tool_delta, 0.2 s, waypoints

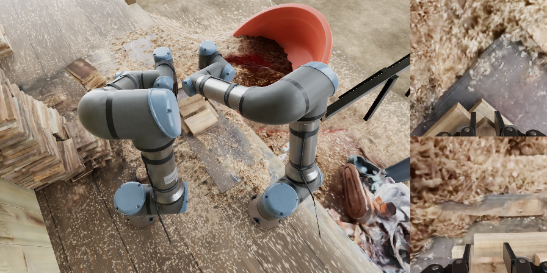R 16 924 757, -3 100 -1, 53 1 -85, 41. L -141 924 709, 6 100 -2, 22 0 98, 25. Camera 984, 2 88 48, 100 -2 0

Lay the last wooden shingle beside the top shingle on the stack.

R494499512499499498500 L501500510500500498475
